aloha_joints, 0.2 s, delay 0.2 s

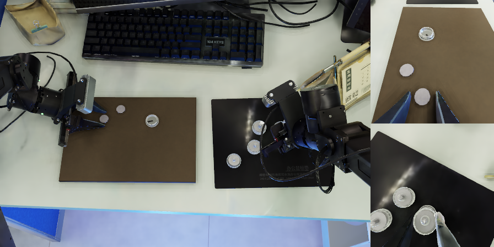R joints 15 96 49 -11 -8 -16, 360 -184 37, 45 27 -85, 52 -85 0, 29. L joints 7 128 83 -54 52 100, 384 218 23, 0 -80 -60, -100 -1 2, 32. Camera 23 -9 861, 38 4 -92, 3 -100 -3
[0.127, 2.227, 1.454, -0.944, 0.907, 1.754, 0.37, 0.254, 1.669, 0.856, -0.195, -0.138, -0.272, 0.33]

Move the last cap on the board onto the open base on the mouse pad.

[0.127, 2.228, 1.455, -0.945, 0.894, 1.753, 0.37, 0.261, 1.724, 0.864, -0.145, -0.133, -0.254, 0.21]
